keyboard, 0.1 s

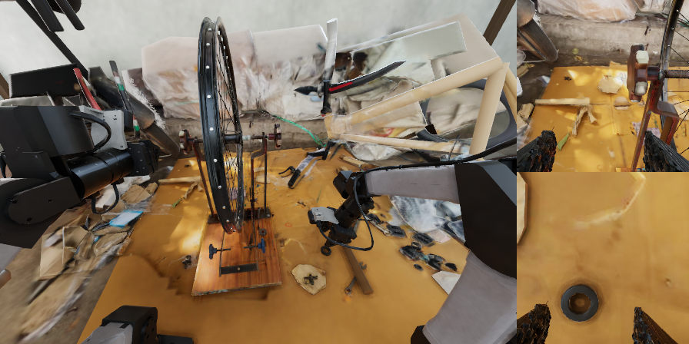R 207 489 368, -36 93 5, 3 -4 100, 54. L -281 156 372, -7 19 98, 100 0 7, 57. Camera 556, -2 52 85, 100 4 0

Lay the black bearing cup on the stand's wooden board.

R> w1 L> x1
